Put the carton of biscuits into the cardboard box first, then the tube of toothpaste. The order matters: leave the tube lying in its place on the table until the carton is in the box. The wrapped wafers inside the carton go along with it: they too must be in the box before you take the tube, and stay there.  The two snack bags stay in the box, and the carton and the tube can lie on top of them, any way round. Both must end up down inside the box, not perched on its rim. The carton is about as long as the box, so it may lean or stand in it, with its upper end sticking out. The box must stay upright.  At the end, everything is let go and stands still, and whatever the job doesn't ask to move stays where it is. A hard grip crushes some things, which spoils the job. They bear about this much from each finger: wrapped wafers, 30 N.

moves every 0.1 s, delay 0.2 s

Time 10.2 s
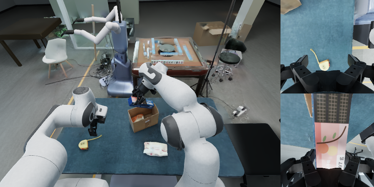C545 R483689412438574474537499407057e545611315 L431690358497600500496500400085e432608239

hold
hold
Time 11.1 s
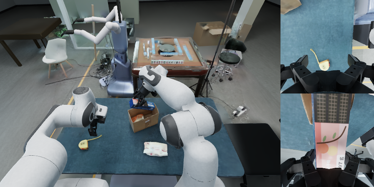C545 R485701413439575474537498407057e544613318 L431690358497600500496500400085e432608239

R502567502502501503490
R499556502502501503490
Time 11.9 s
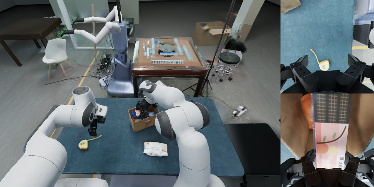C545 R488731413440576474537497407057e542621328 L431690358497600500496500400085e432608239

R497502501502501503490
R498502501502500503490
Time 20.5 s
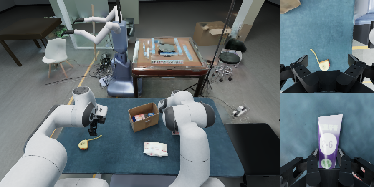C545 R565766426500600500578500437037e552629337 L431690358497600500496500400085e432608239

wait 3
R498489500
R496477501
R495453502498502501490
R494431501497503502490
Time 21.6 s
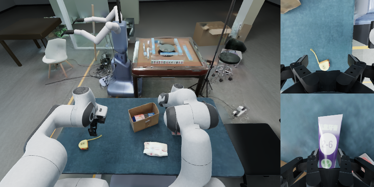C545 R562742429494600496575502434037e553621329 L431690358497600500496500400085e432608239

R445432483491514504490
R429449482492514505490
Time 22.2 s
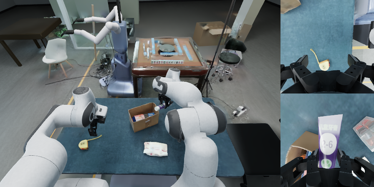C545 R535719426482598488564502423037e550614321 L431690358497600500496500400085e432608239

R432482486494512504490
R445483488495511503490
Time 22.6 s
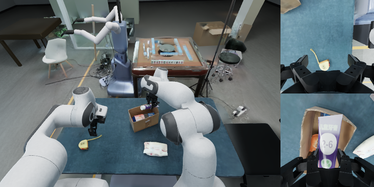C545 R510715422475596485556501417037e545614320 L431690358497600500496500400085e432608239

R494494497498505500490
R500496498499504499490
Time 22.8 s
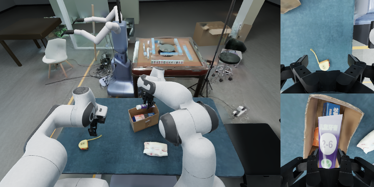C545 R505714422473595484554501416037e544614320 L431690358497600500496500400085e432608239

R501496498499504499490
R501496498499504499490
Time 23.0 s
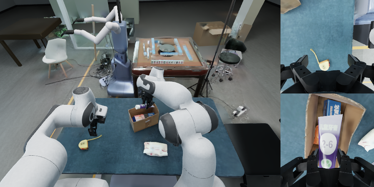C545 R505714422473595484554501416037e544614320 L431690358497600500496500400085e432608239

R501496498499504499490
R502497498499503498490
R502497497499503499490
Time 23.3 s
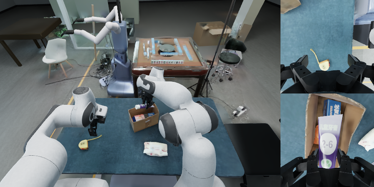C545 R505714422473595484552501415037e544614320 L431690358497600500496500400085e432608239

R502497497
R502497497
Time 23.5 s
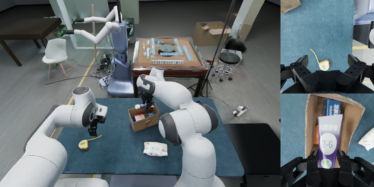C545 R505713422473595484551500414037e544614320 L431690358497600500496500400085e432608239

R502497497
R502497498
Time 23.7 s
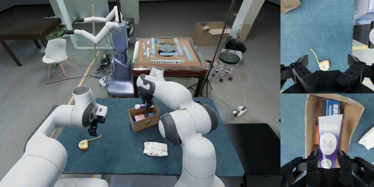C545 R505713422473595484550500414037e544614320 L431690358497600500496500400085e432608239

R502499498
R502500499
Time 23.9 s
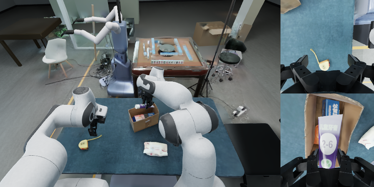C545 R505713421472595484550500414037e544614320 L431690358497600500496500400085e432608239

R502501499
R502502499
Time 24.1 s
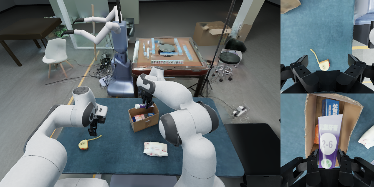C545 R505712421472595484550500414037e544614320 L431690358497600500496500400085e432608239

R502502499
R501502499
R501502499
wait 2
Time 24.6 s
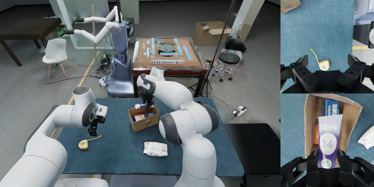C545 R506713421473595484550500414037e544614320 L431690358497600500496500400085e432608239

hold
hold
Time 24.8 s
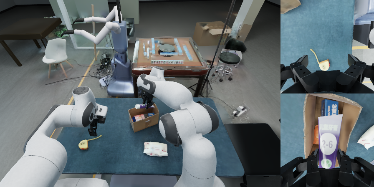C545 R506713421473595484550499414037e544614320 L431690358497600500496500400085e432608239

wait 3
R502509501
R505518502
R508534504
R510548506
R508555508
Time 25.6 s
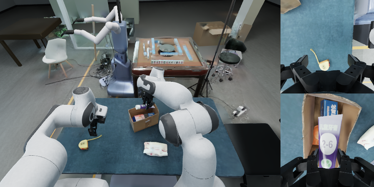C545 R507715420473595484550499413037e544614320 L431690358497600500496500400085e432608239

R505557508
R502550508
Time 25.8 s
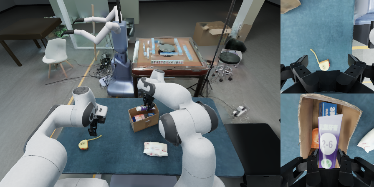C545 R509724420475595484550499414037e544616322 L431690358497600500496500400085e432608239

R499542508
R497533509
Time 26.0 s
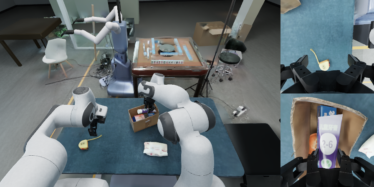C545 R510730420476596483550498414037e543617324 L431690358497600500496500400085e432608239

R496527509501500503490
R496519508501500503490
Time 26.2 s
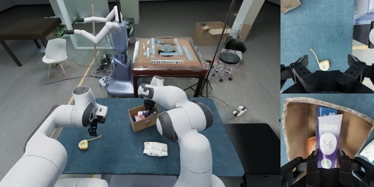C545 R510735420476596483551498414037e543619326 L431690358497600500496500400085e432608239

R496513508501500503490
R496508507501500503490
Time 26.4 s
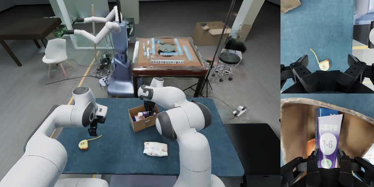C545 R510738420476596483551497414037e542620327 L431690358497600500496500400085e432608239

R496506507501500504490
R496506507501500504490
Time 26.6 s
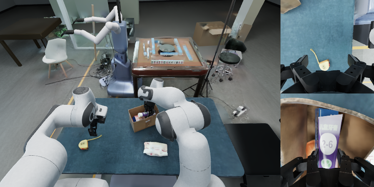C545 R510738420476596483551497414037e542620327 L431690358497600500496500400085e432608239

R496506507501500504490
R496506506501500503490
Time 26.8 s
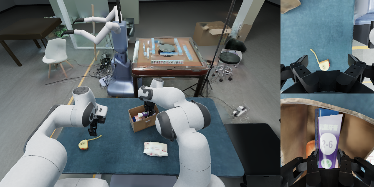C545 R510738421476596484551498414037e542620327 L431690358497600500496500400085e432608239

R497504505
R497502504
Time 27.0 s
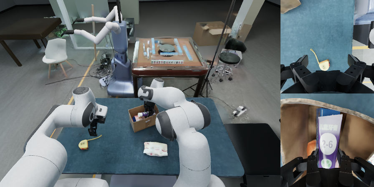C545 R510739421475595484551499414037e542621328 L431690358497600500496500400085e432608239

R498500503
R498498503
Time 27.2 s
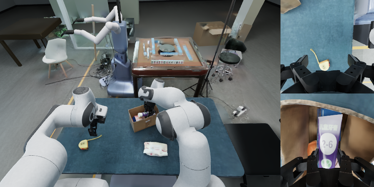C545 R509740422474595484551500414037e543621328 L431690358497600500496500400085e432608239

R499498502
hold
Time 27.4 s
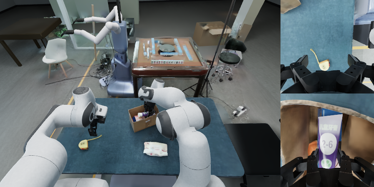C545 R509740422473595485551500414037e543621329 L431690358497600500496500400085e432608239

hold
hold
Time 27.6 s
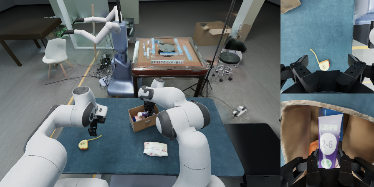C545 R509739423473595485551501414037e543622329 L431690358497600500496500400085e432608239

hold
hold
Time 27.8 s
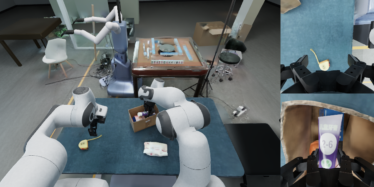C545 R509740423473595485551501414037e543622329 L431690358497600500496500400085e432608239

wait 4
R500500499499500500514
R500499499499500500511
R500499500499500500511
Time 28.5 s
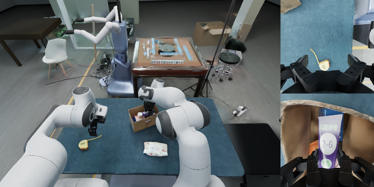C545 R509740422473595485551500414037e543622329 L431690358497600500496500400085e432608239

R500500500500500500505
hold
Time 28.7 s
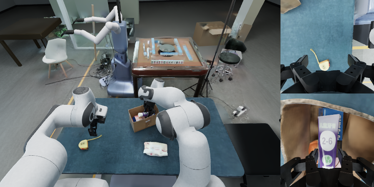C545 R509739422473595484551500414048e543622329 L431690358497600500496500400085e432608239

hold
hold
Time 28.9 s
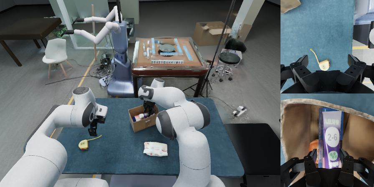C545 R509739422473595484551500414048e543622329 L431690358497600500496500400085e432608239

hold
hold
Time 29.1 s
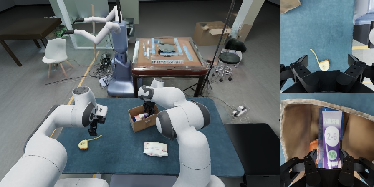C545 R509739422473595484551500414048e543622329 L431690358497600500496500400085e432608239

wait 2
R502490501
R503480502
R506460503
R508442503
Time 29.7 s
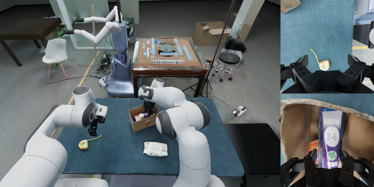C545 R509738423473595484551500414048e543622329 L431690358497600500496500400085e432608239

R510433502
R512431501
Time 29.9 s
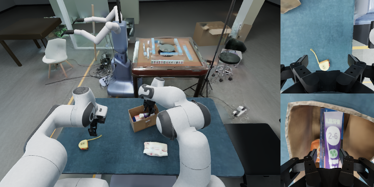C545 R509731424472595484551501414048e544620327 L431690358497600500496500400085e432608239

R511446499
R510461497499501497500
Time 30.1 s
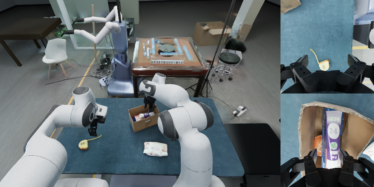C545 R510724425471594485551502414048e545618325 L431690358497600500496500400085e432608239

R507480496499501497500
R506491496499501497500
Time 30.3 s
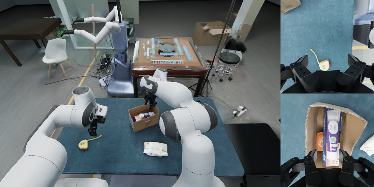C545 R511716426471594485551502414048e546616323 L431690358497600500496500400085e432608239

R505497496499500497500
R505498495499500497500
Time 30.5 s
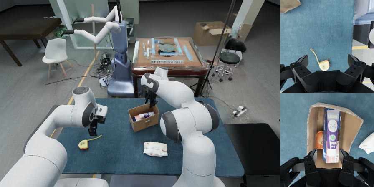C545 R511714426471594485551502414048e546616322 L431690358497600500496500400085e432608239

R505498496499500497500
R505498496499500497500
R504497496
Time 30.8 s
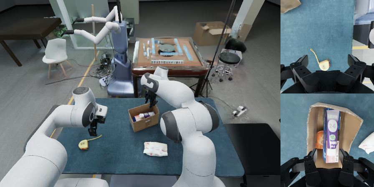C545 R512715425472595485551501414048e546616322 L431690358497600500496500400085e432608239

R502497497
R501496498
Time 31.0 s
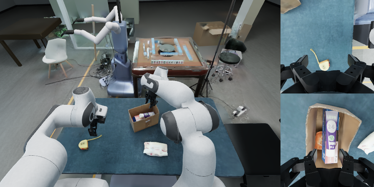C545 R512715425472595484551500414048e546615322 L431690358497600500496500400085e432608239

R500497499
R500498499
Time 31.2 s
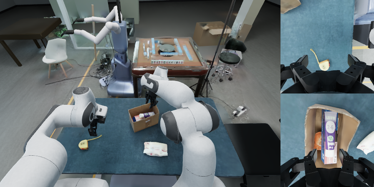C545 R512714425473595484551500414048e546615322 L431690358497600500496500400085e432608239

hold
hold
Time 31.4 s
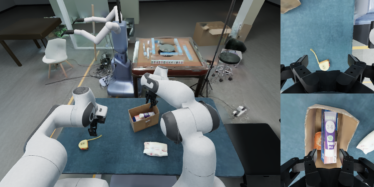C545 R512714425473595484551500414048e546615322 L431690358497600500496500400085e432608239

hold
hold
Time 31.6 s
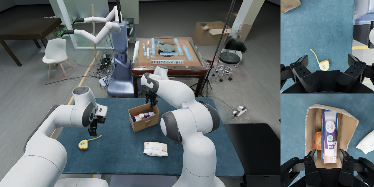C545 R513714425473595484551500414048e546615322 L431690358497600500496500400085e432608239

hold
hold
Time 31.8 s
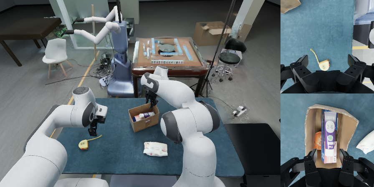C545 R513714425473595484551500414048e546615322 L431690358497600500496500400085e432608239

hold
hold
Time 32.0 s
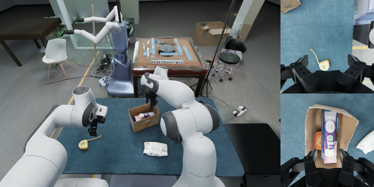C545 R512714425473595484551500414048e546615322 L431690358497600500496500400085e432608239

hold
hold
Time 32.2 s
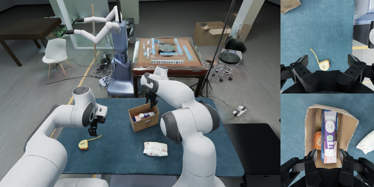C545 R512714424473595484551500414048e546615322 L431690358497600500496500400085e432608239

hold
hold
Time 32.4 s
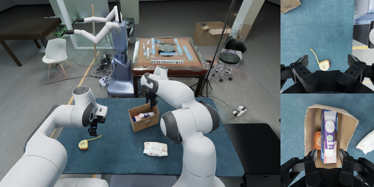C545 R512714424473595484551500414048e546615322 L431690358497600500496500400085e432608239

hold
hold
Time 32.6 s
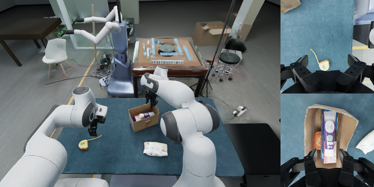C545 R512714424473595484551500414048e546615322 L431690358497600500496500400085e432608239

done
